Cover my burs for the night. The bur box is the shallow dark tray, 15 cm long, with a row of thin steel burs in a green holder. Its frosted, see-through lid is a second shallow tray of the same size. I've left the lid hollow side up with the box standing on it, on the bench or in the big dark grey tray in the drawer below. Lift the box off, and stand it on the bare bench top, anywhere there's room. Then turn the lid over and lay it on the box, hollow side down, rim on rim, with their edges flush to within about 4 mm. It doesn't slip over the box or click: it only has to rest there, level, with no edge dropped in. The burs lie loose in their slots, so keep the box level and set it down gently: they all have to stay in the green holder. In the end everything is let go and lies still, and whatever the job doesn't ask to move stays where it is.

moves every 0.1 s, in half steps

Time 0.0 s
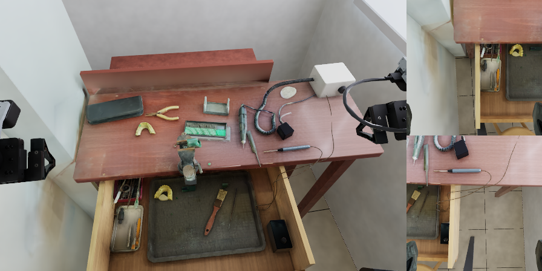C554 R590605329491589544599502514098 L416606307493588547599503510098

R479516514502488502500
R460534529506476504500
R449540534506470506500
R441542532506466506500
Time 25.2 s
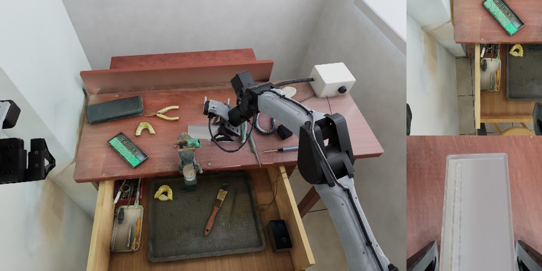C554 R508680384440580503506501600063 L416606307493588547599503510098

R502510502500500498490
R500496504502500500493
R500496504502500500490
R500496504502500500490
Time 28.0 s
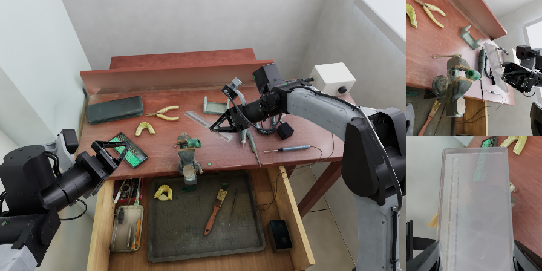C554 R506646361410543488525572565058 L454628327546538580558418505094

R451434400440516528490 L572538503499488438495
R454444398434514525490 L566542507497486440495
R454454398430514521490 L559552513490484441500
R459464407431512517490 L549556514488484447500
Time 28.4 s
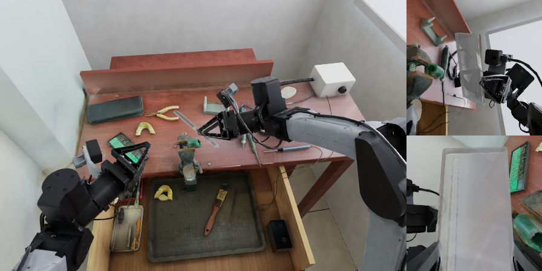C554 R497639350404525490517586548058 L468630328554514583531405496090

R470476423439508511490 L531546512487484459500
R477480438445508508490 L521540512487484465500
R480482448455510509490 L519528511492484467500
R480480452463510507490 L517526509494486469500
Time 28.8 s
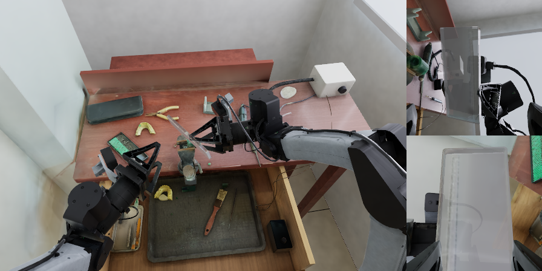C554 R492637344402516489513595529058 L474632330552504585515401496090

R483482457467508506490 L511530509494488475500
R491482465478506502490 L502526506493490483500
R492482469480506504490 L502520506493492487500
R492480469483508507490 L506514504495494490500
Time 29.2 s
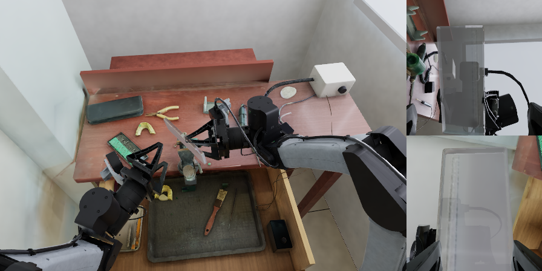C554 R490637341401512491510598516058 L476634332549499587504400496090

R488480467481508509490 L510512505497494490500
R489486465477508506490 L512510507499494490500
R490486469479508506490 L509508509499494490500
R496490476484506503490 L505506508499496492500
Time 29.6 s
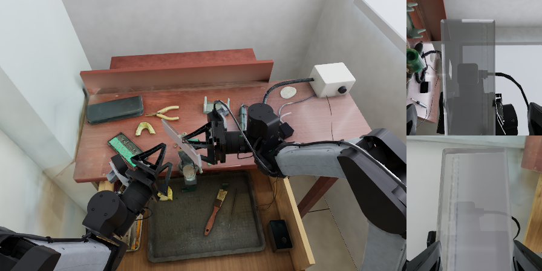C554 R487635339400506494506600507058 L479636332548497588499400497090

R500492480490504501490 L502502506500496494500
R502492480 L500498506
R502492480 L502498504
R502492478 L502498504
